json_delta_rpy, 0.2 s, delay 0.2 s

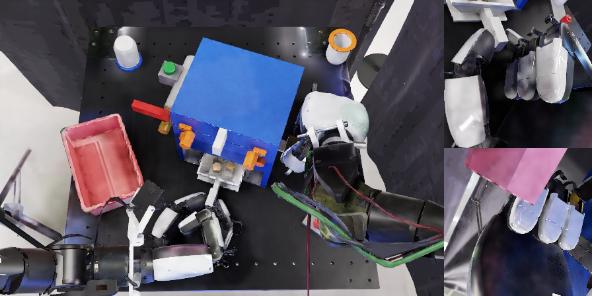R 445 -134 54, 24 56 -79, -92 39 0, 23, tips 33 93 70, 33 45 76, 25 75 6, 39 75 -6, 52 74 -22. L 359 1 23, 81 -36 -46, -36 -93 9, 11, tips 24 -85 65, 22 -47 69, 23 -72 9, 39 -70 -3, 56 -67 -12. Camera 149 -8 721, 40 -1 -92, 0 -100 1

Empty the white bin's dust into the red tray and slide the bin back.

{"right": {"grip": 0.00}, "left": {"position": {"x": -19.2, "y": 8.0, "z": 19.7}, "rotation": {"roll": 0.9, "pitch": 1.5, "yaw": 2.5}, "grip": 0.00}}
